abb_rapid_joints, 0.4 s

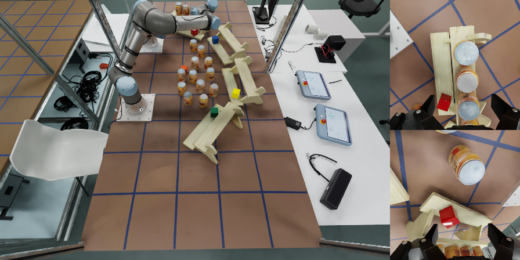R joints 128 -45 60 -108 -54 119, 444 346 176, -35 50 -79, -94 -25 25, 81. L joints -33 -73 -110 -87 87 -91, 325 601 299, 3 -3 -100, 53 85 0, 88. Camera 428 -1130 1005, -1 49 -87, 100 0 -1
T_ROB_R: MoveAbsJ [128.2,-45.3,60.2,-108.4,-53.8,119.2], vmax, fine, tool0;
T_ROB_R: g_MoveTo 80.6;
T_ROB_L: MoveAbsJ [-33.2,-73.1,-110.4,-86.6,87.0,-91.1], vmax, fine, tool0;
T_ROB_L: g_MoveTo 88.1;

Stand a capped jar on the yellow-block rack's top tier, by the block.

T_ROB_R: MoveAbsJ [128.2,-46.9,61.5,-107.8,-54.9,119.2], vmax, fine, tool0;
T_ROB_R: g_MoveTo 88.3;
T_ROB_L: g_MoveTo 88.4;
